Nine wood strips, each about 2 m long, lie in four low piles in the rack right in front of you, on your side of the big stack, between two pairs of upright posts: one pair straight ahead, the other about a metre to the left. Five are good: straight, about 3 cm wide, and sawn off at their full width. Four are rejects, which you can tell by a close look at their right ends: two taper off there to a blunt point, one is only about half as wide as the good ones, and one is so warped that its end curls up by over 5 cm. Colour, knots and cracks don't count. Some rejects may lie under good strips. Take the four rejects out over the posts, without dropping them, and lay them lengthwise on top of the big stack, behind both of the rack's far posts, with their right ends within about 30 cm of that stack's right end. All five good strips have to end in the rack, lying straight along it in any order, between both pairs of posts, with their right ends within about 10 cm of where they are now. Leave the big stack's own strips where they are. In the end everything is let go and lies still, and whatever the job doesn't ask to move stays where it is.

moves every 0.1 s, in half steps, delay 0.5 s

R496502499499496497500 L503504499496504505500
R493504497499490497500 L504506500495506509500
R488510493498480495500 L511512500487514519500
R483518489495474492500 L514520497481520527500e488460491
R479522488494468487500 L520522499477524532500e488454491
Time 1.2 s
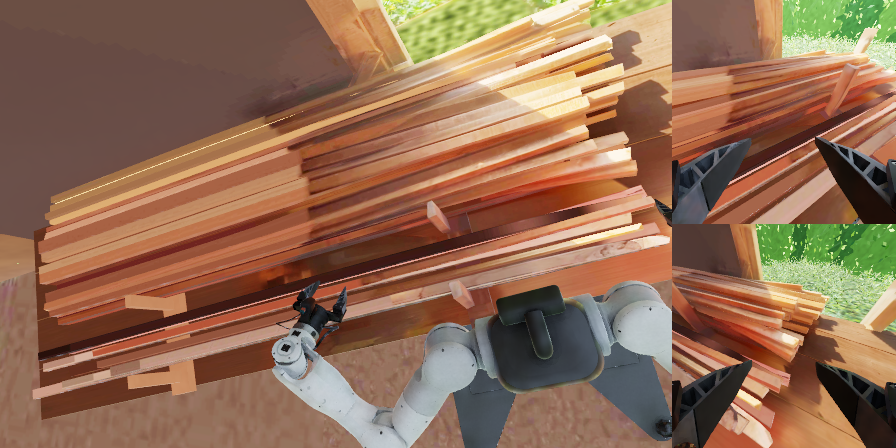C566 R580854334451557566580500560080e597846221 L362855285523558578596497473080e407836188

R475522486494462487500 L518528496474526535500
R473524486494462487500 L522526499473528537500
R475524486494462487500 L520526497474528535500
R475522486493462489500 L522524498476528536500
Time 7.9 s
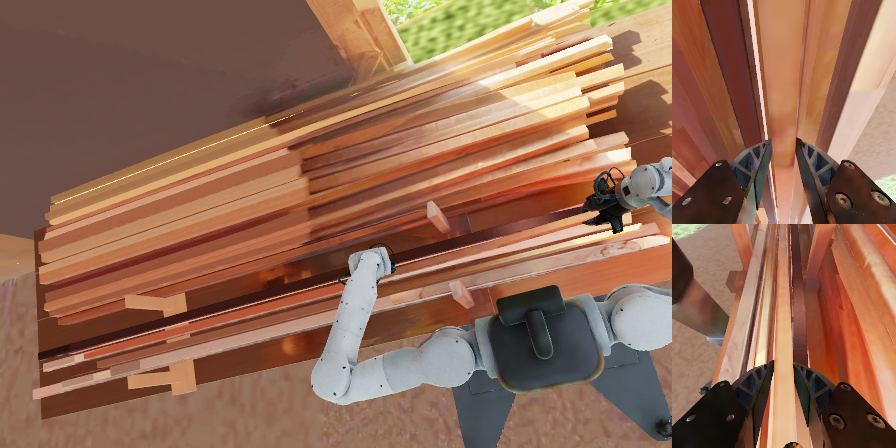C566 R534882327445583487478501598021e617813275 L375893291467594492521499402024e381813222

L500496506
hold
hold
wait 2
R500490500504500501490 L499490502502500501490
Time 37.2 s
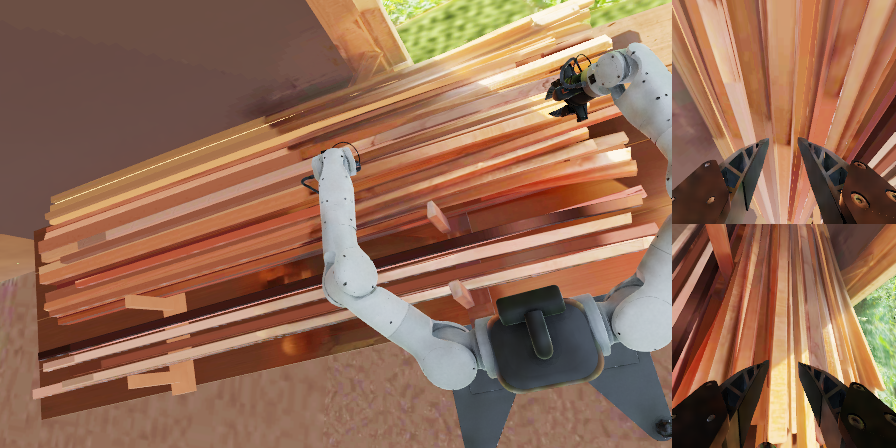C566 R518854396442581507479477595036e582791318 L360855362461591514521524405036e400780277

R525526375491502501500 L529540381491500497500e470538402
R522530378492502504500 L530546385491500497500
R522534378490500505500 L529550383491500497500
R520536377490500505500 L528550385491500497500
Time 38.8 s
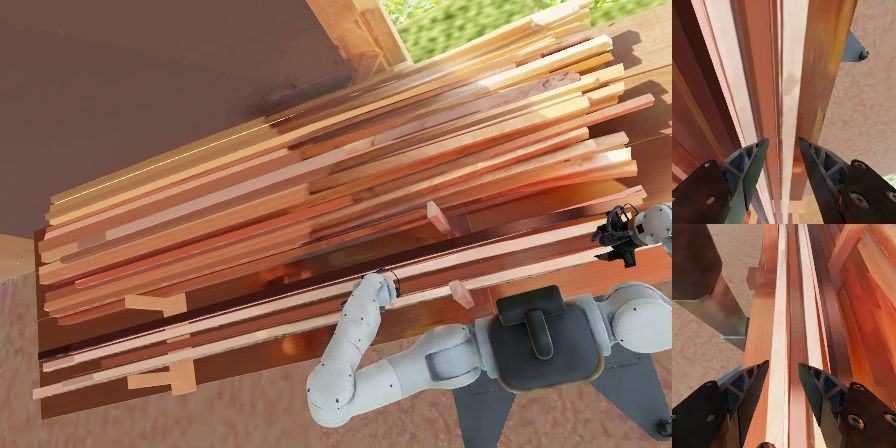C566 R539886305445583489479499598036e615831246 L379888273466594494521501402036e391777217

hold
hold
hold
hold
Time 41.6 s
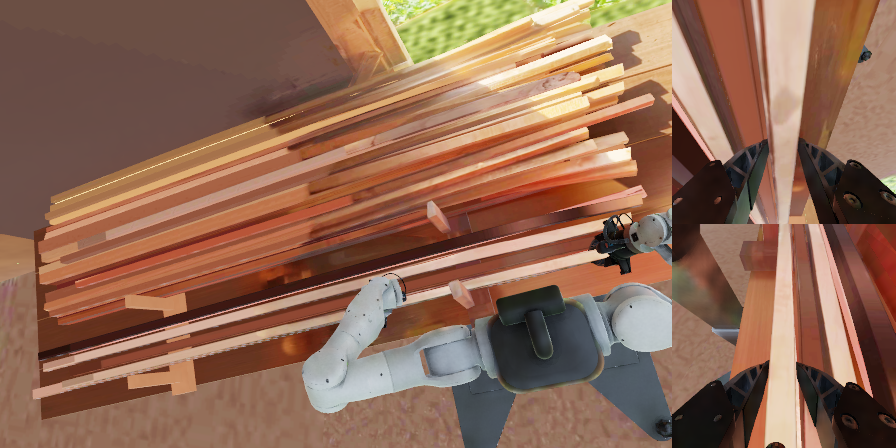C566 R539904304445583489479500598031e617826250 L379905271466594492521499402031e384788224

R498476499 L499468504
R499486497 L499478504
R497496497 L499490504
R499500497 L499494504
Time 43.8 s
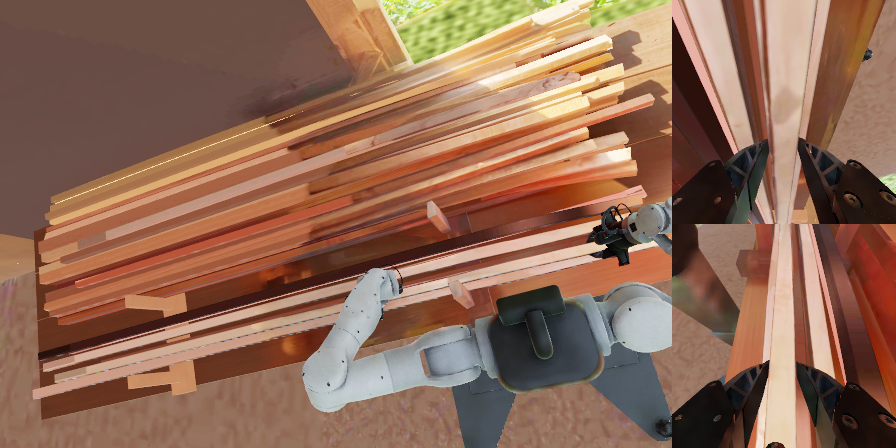C566 R537900310445582488479501598031e618824258 L377899278466594492522499402031e384790224

R500520506 L502526505
R499518502 L501518503
R498508499 L501510503
R498502499 L500504500
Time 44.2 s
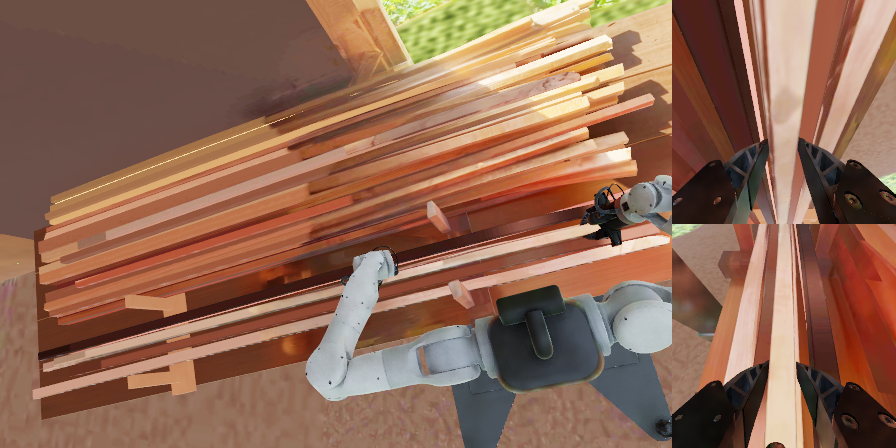C566 R535900323444582488480501598031e617816275 L374899291465594492521500402031e380806226

hold
hold
hold
hold
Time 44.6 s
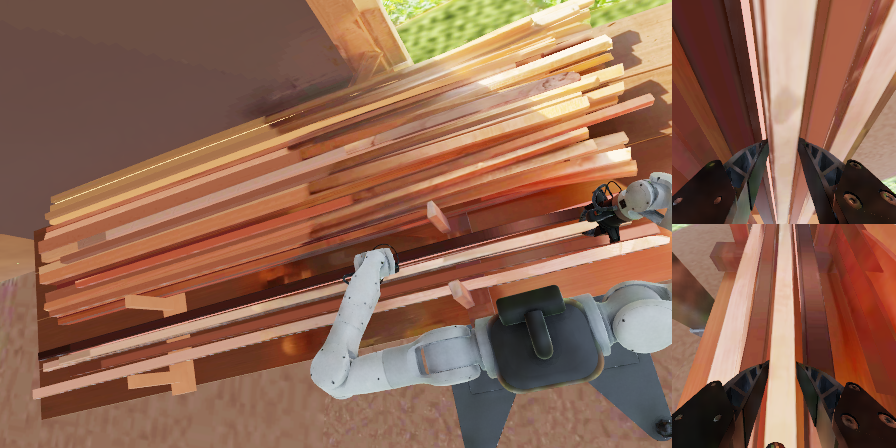C566 R535904325445583488479500598031e616812281 L374903293466594492522500402031e380814226

R499498502500500500514 L501502503500502500514
R500498500500500500508 L501502503500502500510
R499498502500500500506 L500502500500500500507
R500500504 L502504494
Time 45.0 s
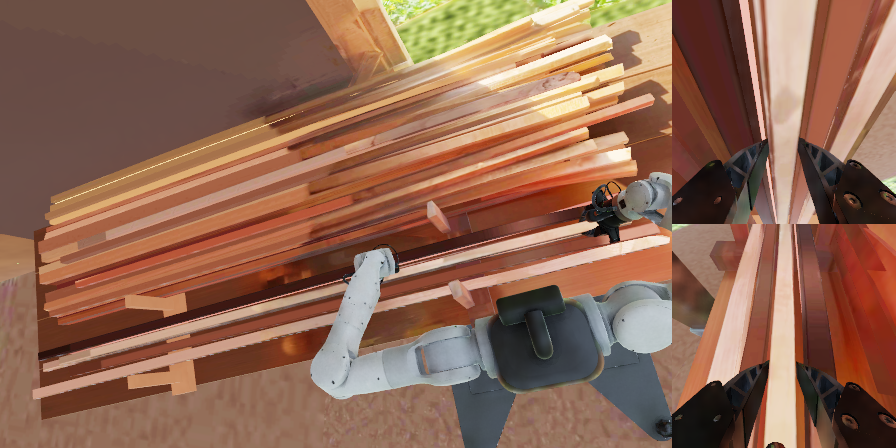C566 R535904325445583488479500598031e616811282 L374904293466594492522500402031e380814226

R502500505 L502504494
R502500505 L501504496
R501484503 L501488496
R499468502 L499472497
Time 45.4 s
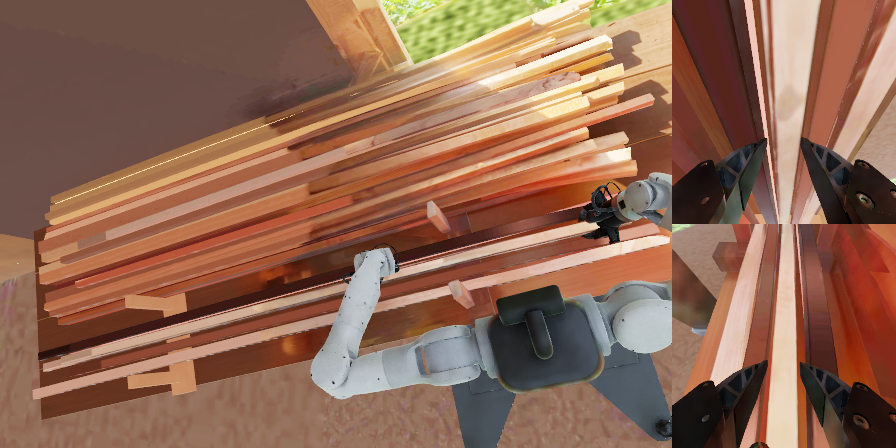C566 R534904324445583487478500598040e616811282 L374903294466594493521501402040e380814226

R500440496 L499442491
R502422484 L503422480
R505440453504504506500 L505442440
R512470421504504506500 L513472407
R512504415498506506500 L515502403
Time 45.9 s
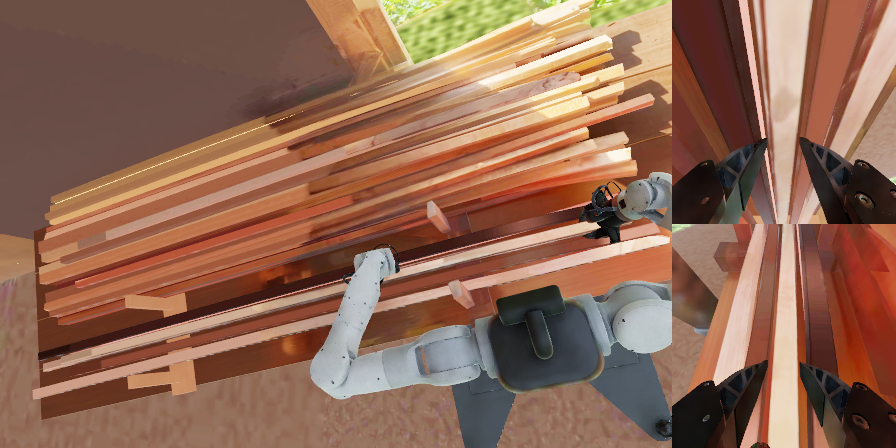C566 R535902324446583487478501598039e616813279 L375902292467594492521499402040e381811226

R512524428497504503500 L514520422
R508532456 L510530455
R501534481 L504534482e493508514
R500520496e504486501 L501522498e493508514
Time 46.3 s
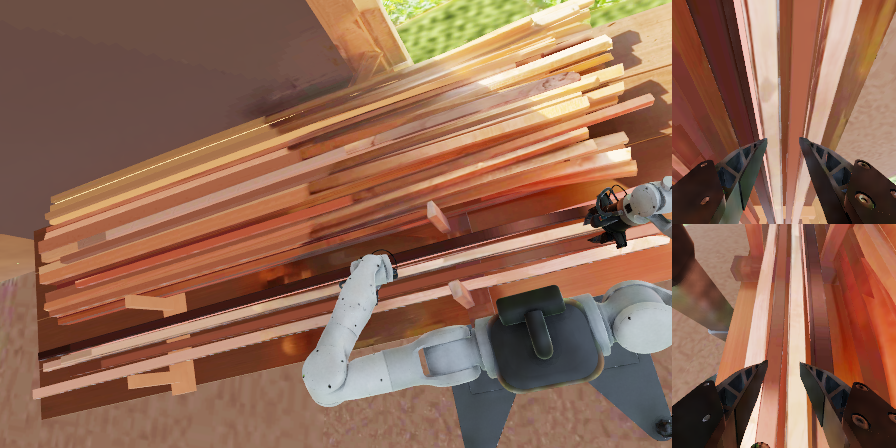C566 R537890317447584488476499597039e618823264 L377891284466594494521501402040e384790224

R501506498e503488503 L500508496
hold
hold
hold
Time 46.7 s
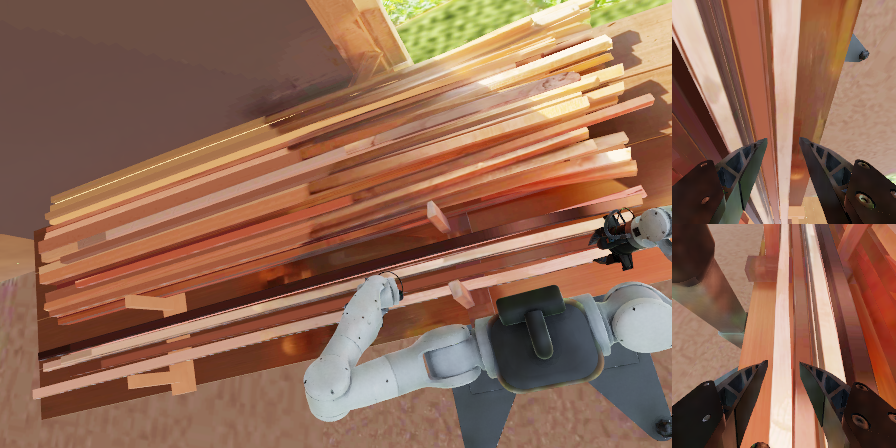C566 R539895305445583488478500598039e616830248 L379895272466594493521501402040e388781220

hold
R501510496500500500504 L499510502
R503520493 L499518502
R504536489 L502532501
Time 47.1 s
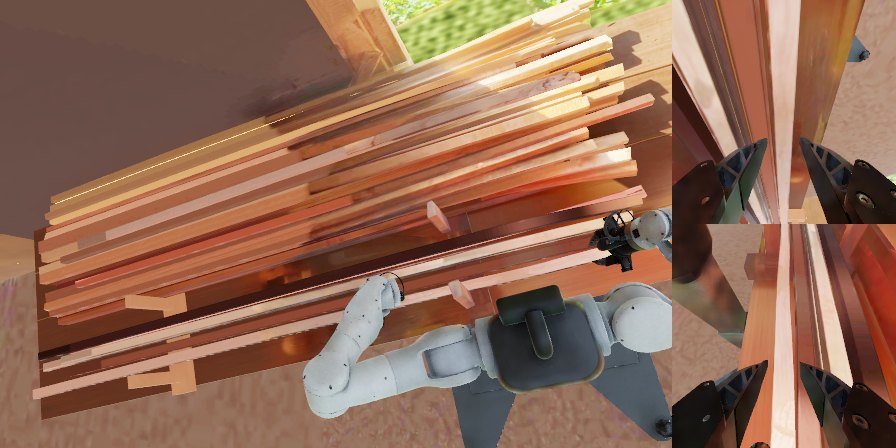C566 R539896305445583488478500598039e616829248 L379897271466594493521500402040e387782222

R502546488 L500544500
R502546490 L501546498
R502542494 L501544496
R503534499 L501536496
R501526503 L501528496
R499512504 L500514500
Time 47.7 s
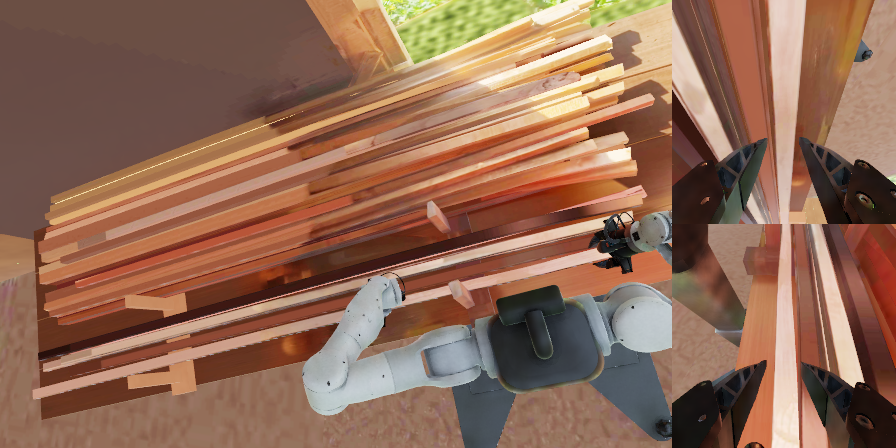C566 R539902304445583488478499598043e616828248 L379902272466594493521501402040e385786223

L500504500
hold
hold
hold
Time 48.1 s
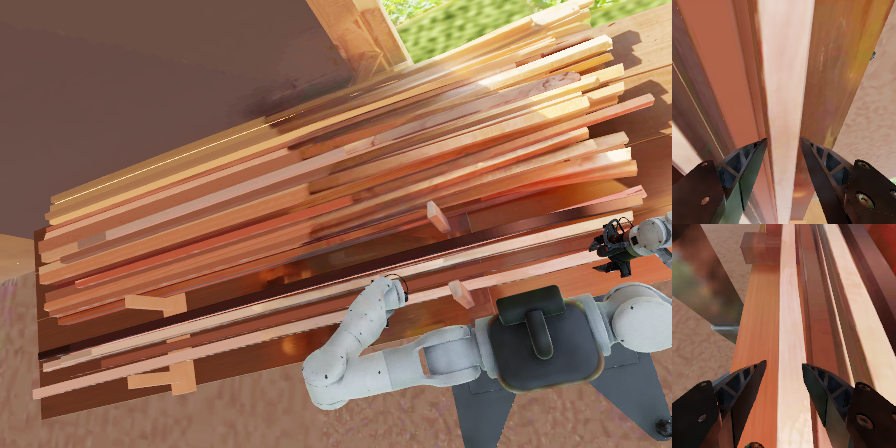C566 R540910302445583488479500598043e617828250 L379910272466594493521500402040e383793225

R500500500502502501460 L499500502501500498461
R500500500500502500460 L499500502501500498461
R500500496498500499470 L499500502500500500471
R499500497500500500470 L499500502500500500470
R501500498500500500470 L499500502500500500470
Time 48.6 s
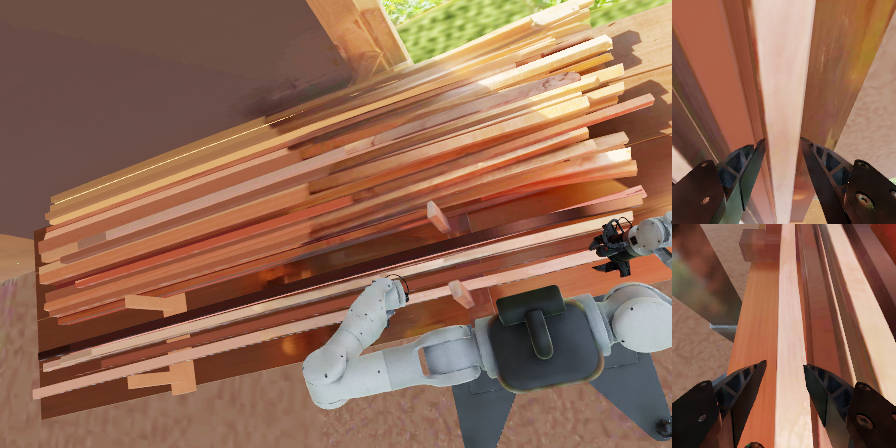C566 R539911303445583488478500598043e617828251 L379911271466594493521500402040e382794225

R501494498 L499492502
R501488498 L499486502
R500480500 L499476504
R498476499 L497468503
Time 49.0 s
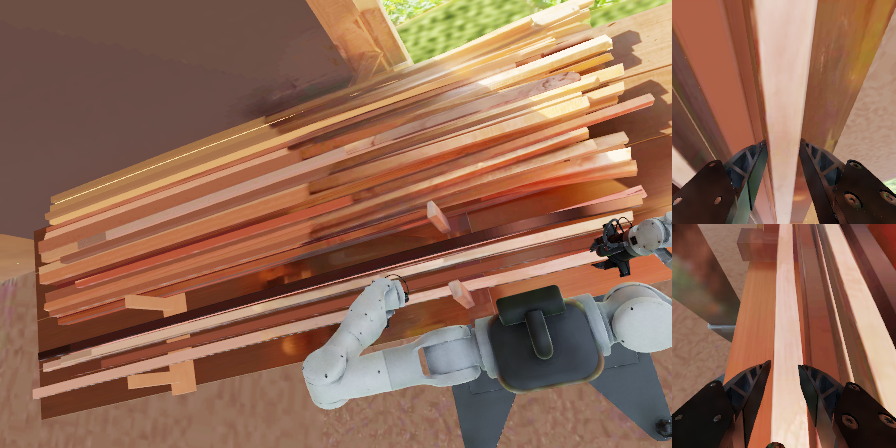C566 R539911303445583489479500598031e617828250 L379911271467594493521500402031e382794225

R498474499 L497466503
R501482498 L499474504
R501482498 L499474504
R499476497 L499470504
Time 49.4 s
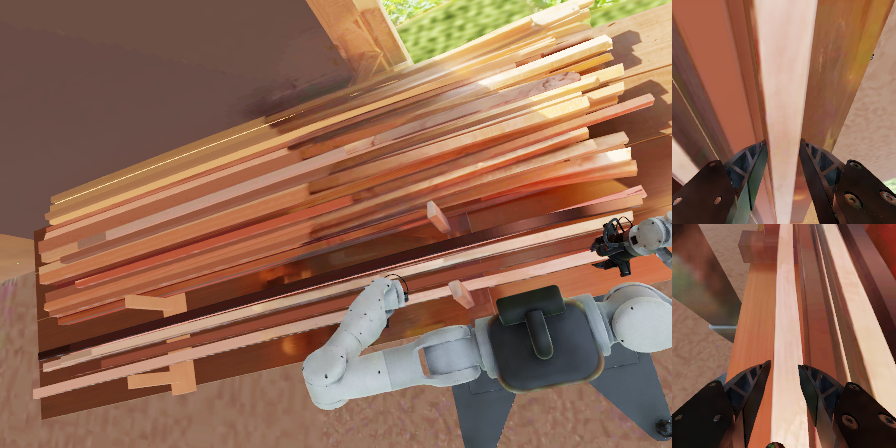C566 R540909303445583489479500598031e617828250 L379910271467594492521499402031e383793225

R499474497 L499466504
R500482496 L499474502
R500488496 L499480502
R500488496 L499480502
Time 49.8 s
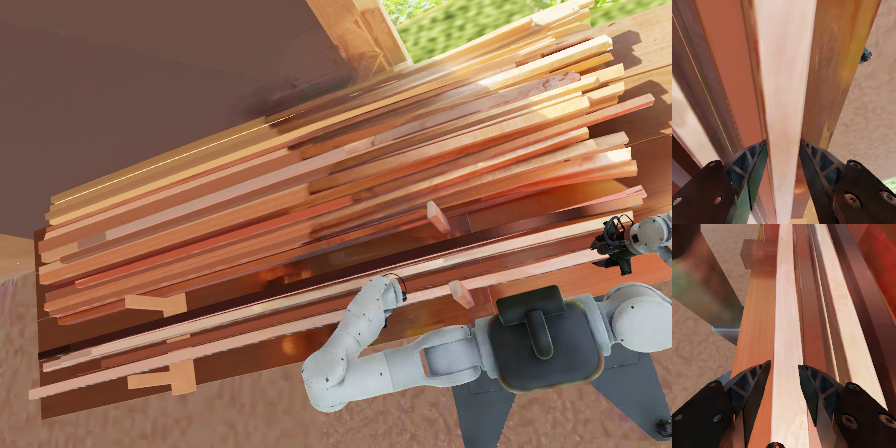C566 R539904304445583489479499598031e616828248 L379905272467594493521500402031e384788224

R500492496 L499484502
R500498496 L498492499
R500500496 L500496500
R500500496 L500496500
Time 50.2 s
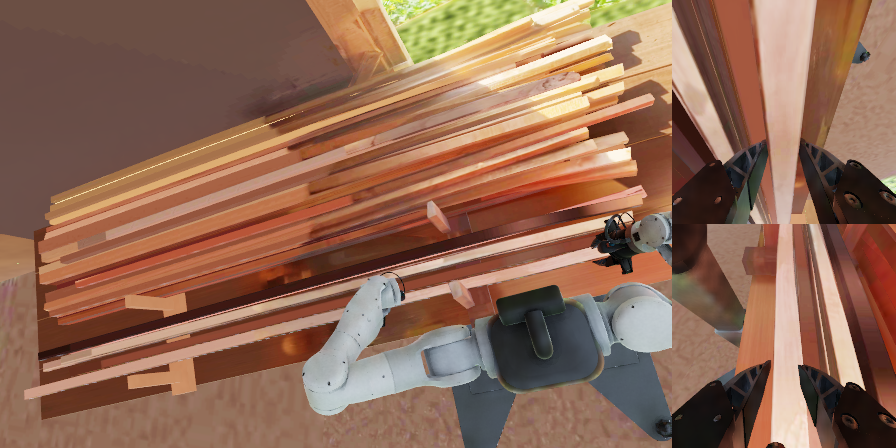C566 R539900304445583489479499598031e616829246 L379900272467594493521500402031e386784223

R500500496 L500496500
R500500496 L500496500
L500496500
hold
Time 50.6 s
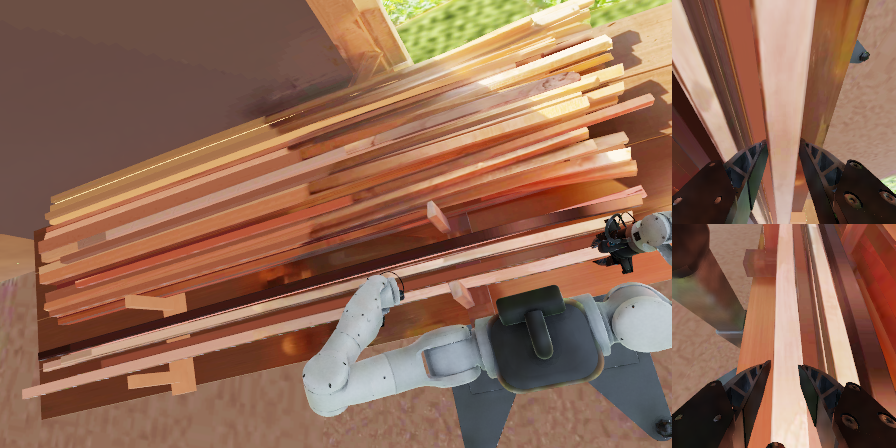C566 R539898304445583489479499598031e616829246 L379898272467594493521500402031e387783222

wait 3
R499492502 L499490504
R497482507502500501490 L497482507502500501490
R494460521507500503490 L494460521508500501490
R492442533512500502490 L492444533512500502490
R488418549518500504490 L489418553518502504490
R487400559522500504490 L487398563521502506490
R486388567526500505490e508490535 L484384573525502507490
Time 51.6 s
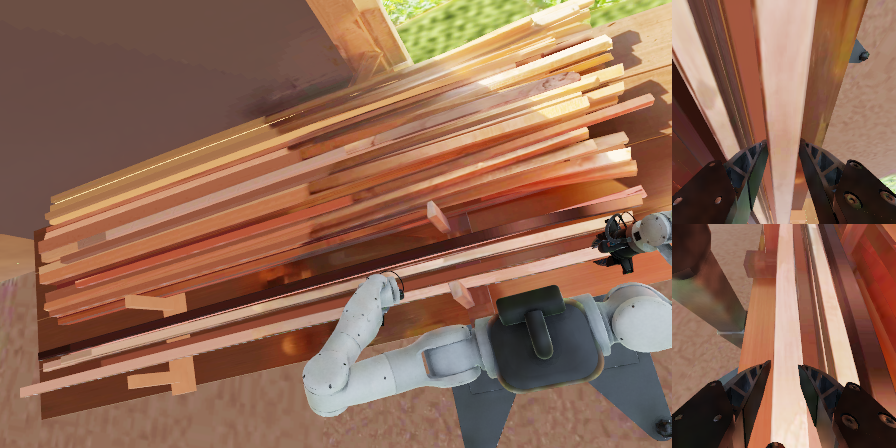C566 R539897304445583489479500598031e616829246 L379897273467594492521500402031e387782222

R484380571526500505490e512480549 L485378575526502505490
R484382571525500503490 L484378577526502505490
R485380575525498503490 L483376581526502505490e521484484
R481394591520498503490 L479392597521502506490e497492518
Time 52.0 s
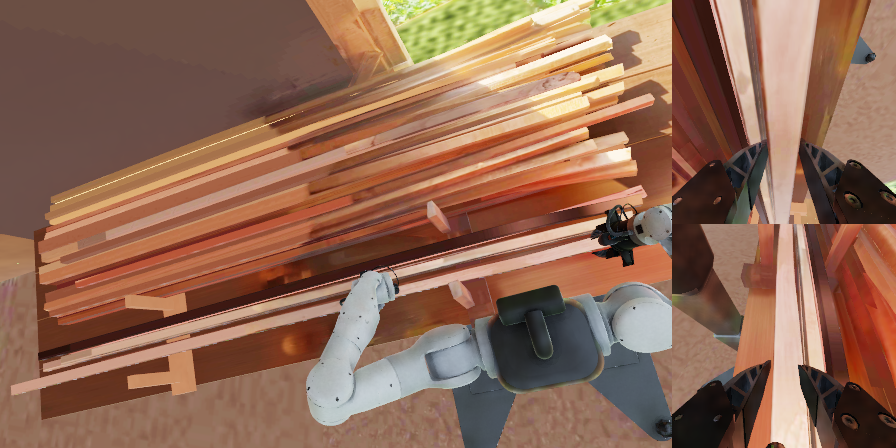C566 R538884310444583495479492598031e616829247 L378884278465594499522507403031e392776217

R476408606516498502490 L474406610517502506490
R474440623509498499490 L474442627509502503490
R472466633 L473466635502502501490
R473486635498500495490 L473490637496502499490
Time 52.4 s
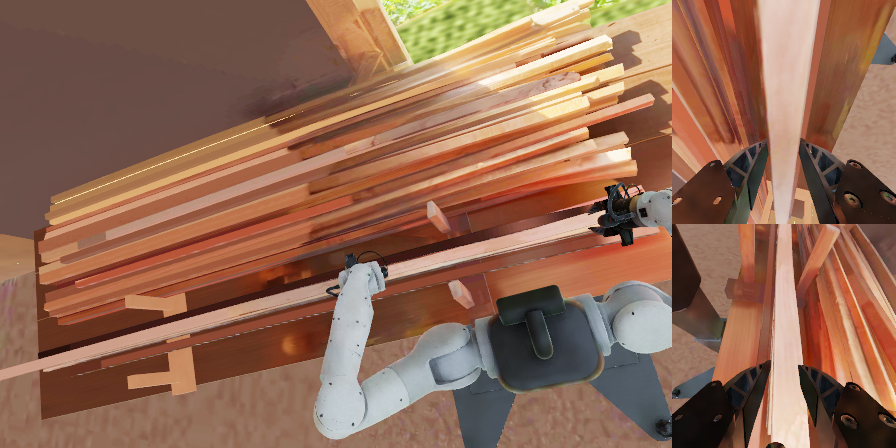C566 R535860323441580507480477595031e617826257 L375860291463592513522522405031e397771212

R473496635496500494490 L471498636496502499490
R471504636494500493490 L471502636494502500490
R471506636493500495490 L469500636494502500490
R471514636493500495490 L470506634494500500490e532528644
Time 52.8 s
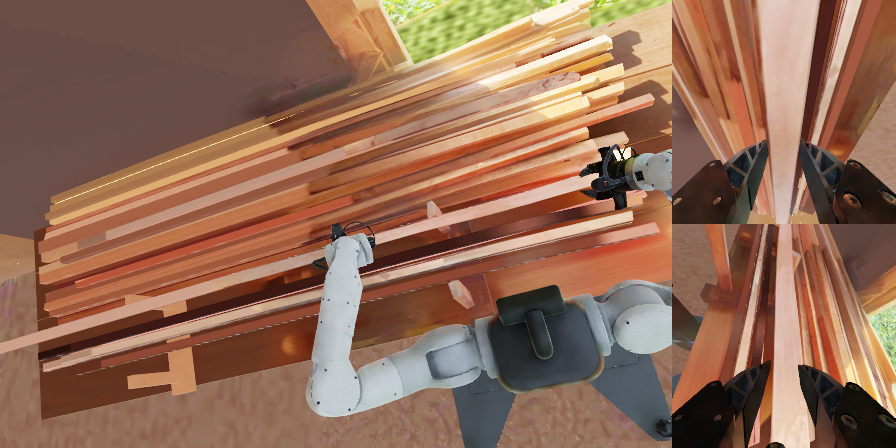C566 R531845345439578513481470593031e617812276 L370845313460590519521529407031e394770224

R470520634492500493490 L469514629494500500490e540550645
R474542610490500492490 L473538607492500499490
R477566585488500493490 L476556583489498500490
R487590553485500494490 L486578550485498499490
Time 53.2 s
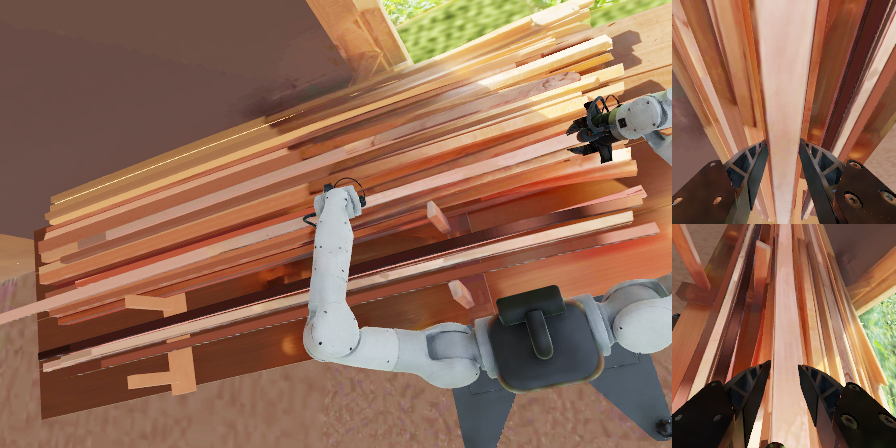C566 R526843372439579509480474594031e605796299 L366844340462591515521524405031e395769253

R490602528485500494490 L488590527485498499490
R493588512487500495490 L491578512490500498490
R493568508491500497490 L491558507494500500490
R492544505 L489532507
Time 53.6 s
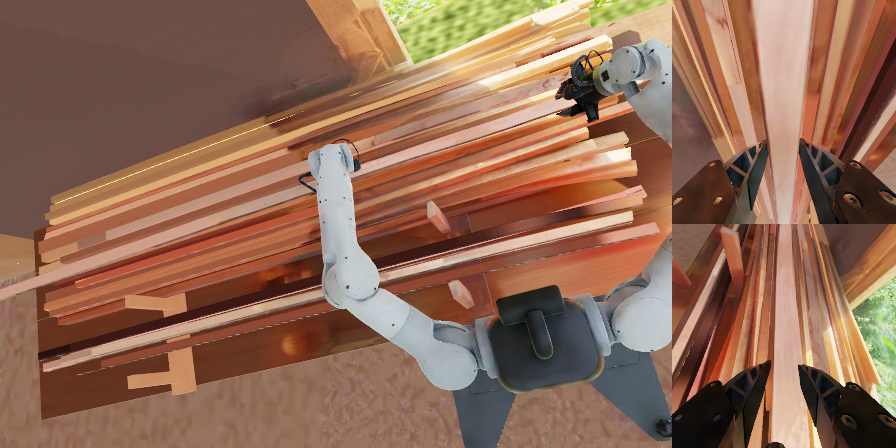C566 R522845394441580504479480596031e586792317 L362847361464593510520518404031e403776278

R494530504e483502504 L491520507
R494512504e491492501 L492508505
R495498507 L493498506
R493492506 L492494505
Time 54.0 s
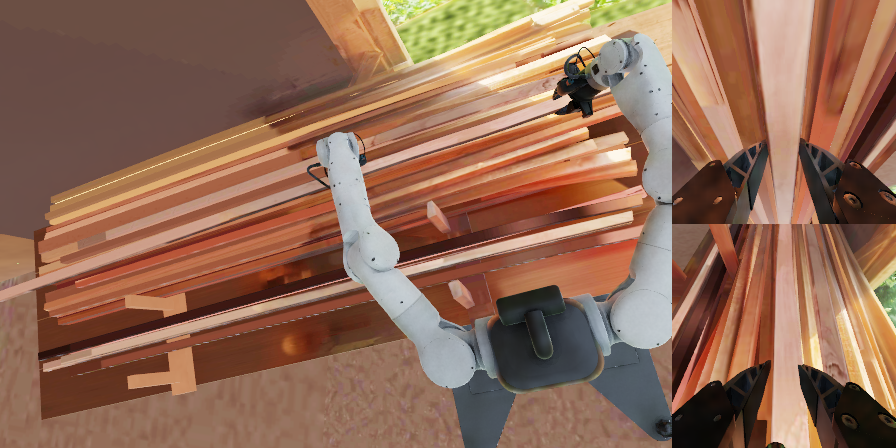C566 R521864401444582495479492597031e570802327 L362866368466594499521506402031e410793295

R493492506 L492494505
R493492506 L492494505
R494492504 L492494505
R497494503 L494496504
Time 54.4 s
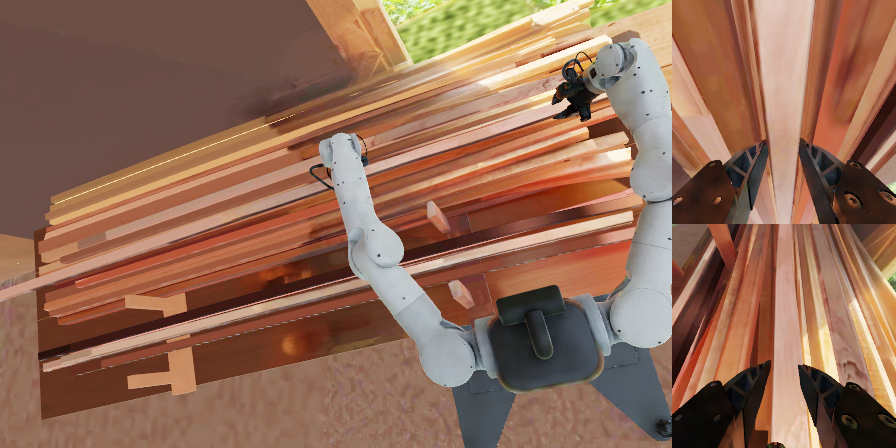C566 R521870401444583493479495598031e566804328 L362870368466594497521505402031e412798297

hold
hold
hold
R499498502502500501514 L497500501502500501514
R500498500502500501512 L497500501500500500512
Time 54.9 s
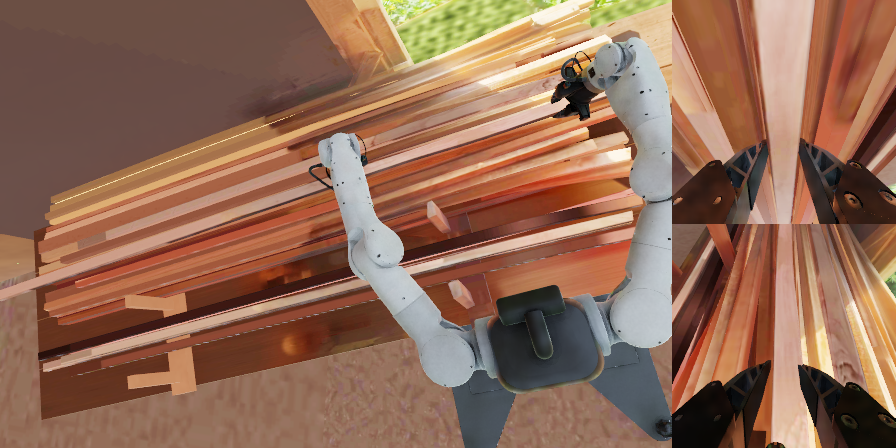C566 R521870402444583494479493598031e566804328 L361870369466594498521506402031e412798297

R502500501500500500509 L501500498498500499510
R505500504 L505510493
L505510493
L500506496
R502490501502502501500 L500494496502498501500
R502480501504502501500 L501480498
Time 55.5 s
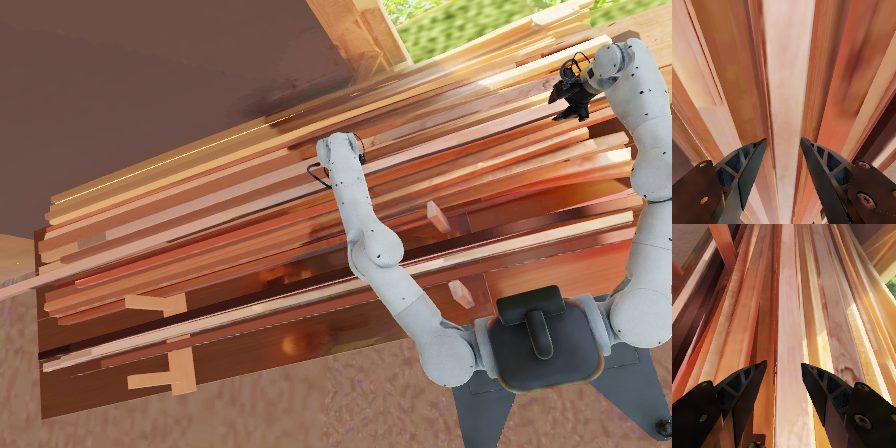C566 R520869401444583493478493597042e566804328 L360868370465594500521508403041e412797297

R504448501510500502500 L498448499509502503500
R504426500512500502500 L498426499514502503500
R506412500516500504500 L499414497514500503500
R507414503516502504500e534444472 L500416500516500504500
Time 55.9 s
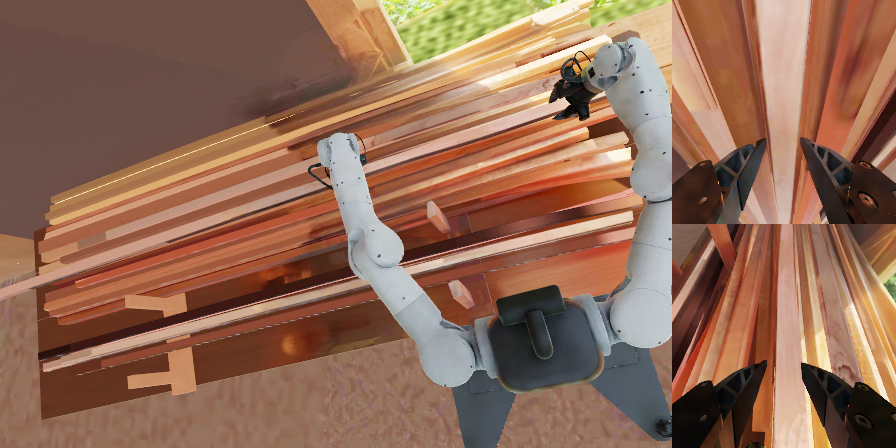C566 R520869402444583494478493597042e566804328 L361869369465594499521507402042e412798297

R506436500512502502500e520456480 L500438500512500502500
R504454501508500501500 L498458499506500502500
R504478501 L498482499
R504494501 L498492499
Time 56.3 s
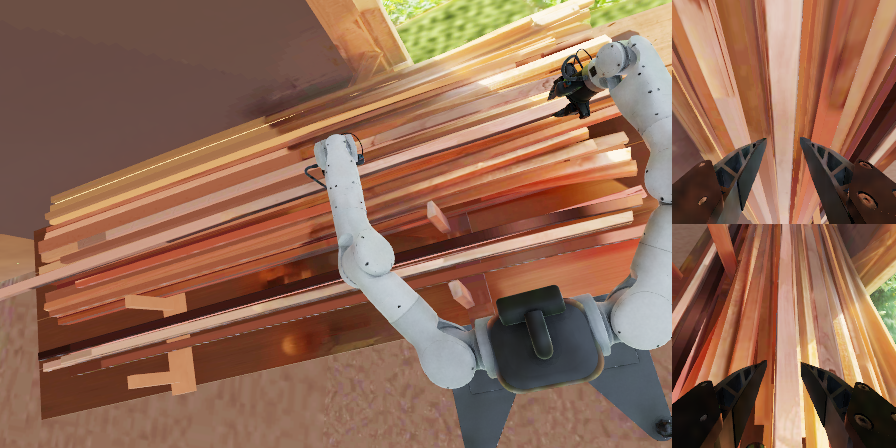C566 R520859401443582499479486597042e572797325 L361859369464593505521513403042e408788291

hold
hold
hold
hold
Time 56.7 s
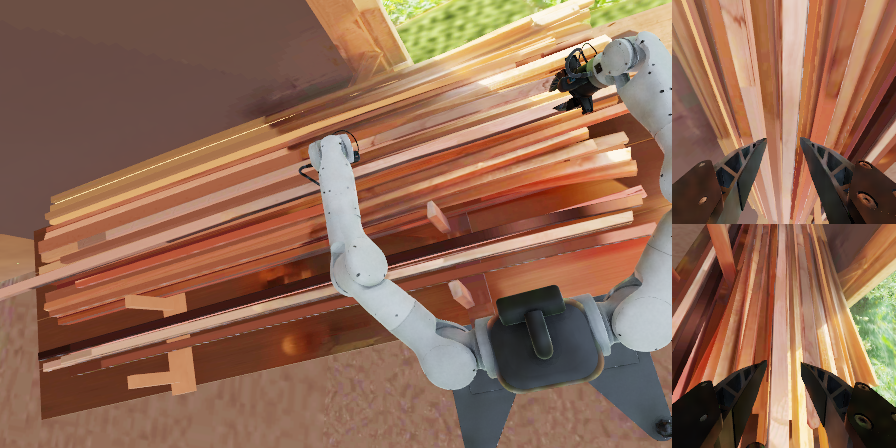C566 R520848401441581505479479596042e576790321 L361849369463592511521520404042e406781286

hold
hold
hold
hold
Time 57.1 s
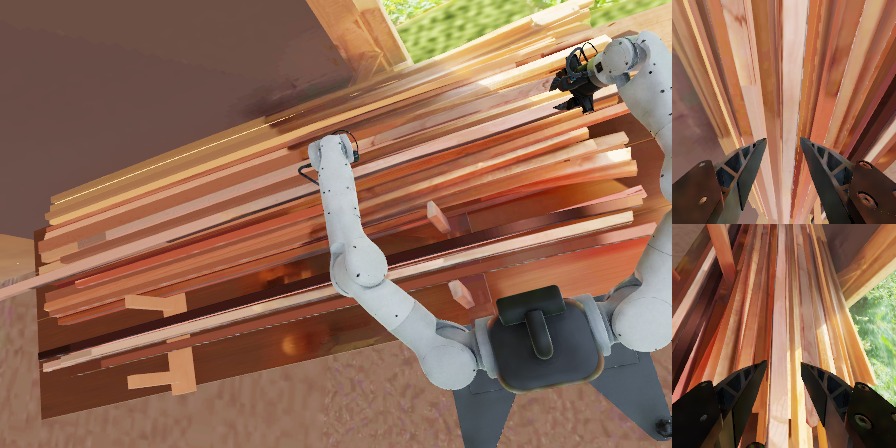C566 R520848401441581505479479596042e576790321 L361848368463592511521520404042e406780285

hold
hold
hold
hold
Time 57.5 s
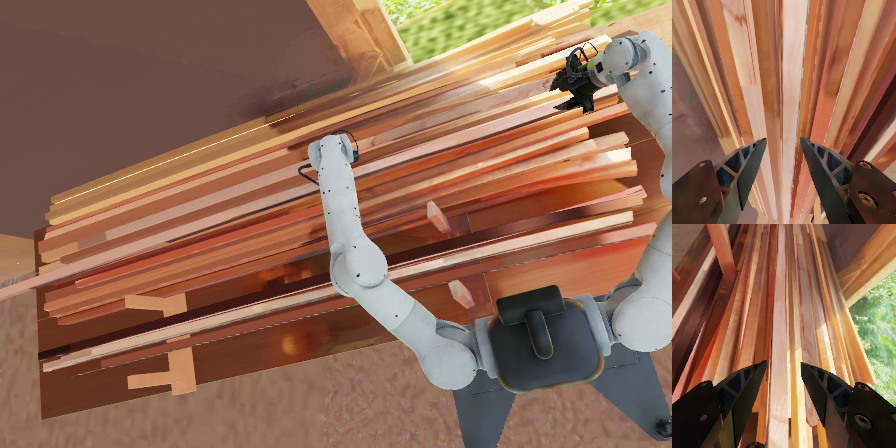C566 R520848401441581505479479596042e576790321 L361848368463592511521520404042e406780285

hold
hold
hold
hold
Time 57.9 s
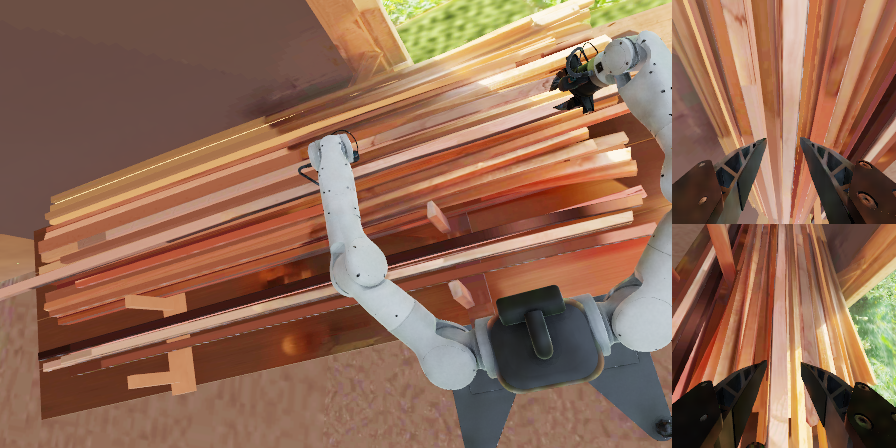C566 R520848401442581505479479596042e577790321 L361848368463592511521520404042e406780285

done
